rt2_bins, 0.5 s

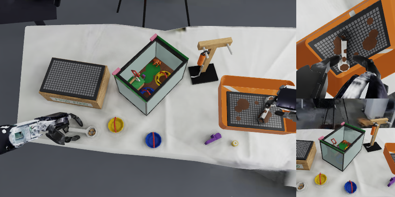R 428 -395 66, 14 13 -98, 45 88 18, 25, tips 20 2 148, 13 50 146, 0 30 93, -13 21 91, -33 33 92. L 295 239 11, 0 -81 -58, 100 0 0, 31, tips 19 7 148, 29 62 137, 28 31 78, 40 30 74, 52 31 72. Camera 143 -19 770, 37 5 -93, 12 -99 0

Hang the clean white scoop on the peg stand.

0 128 128 128 128 128 128 174 128 128 128 128 128 128 128 128 128 128 128 128 128 128 128 128 128 132 128 128 128 255 127 137 126 128 122 126 128 128 128 128 128 128 128 128 128
